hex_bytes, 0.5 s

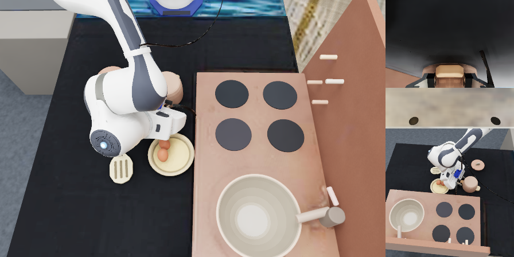R -115 705 439, 27 64 72, -94 0 35, 36. Camera 737, -2 89 46, 100 2 0

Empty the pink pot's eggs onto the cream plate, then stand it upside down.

7AE8016B880280C7FB37A
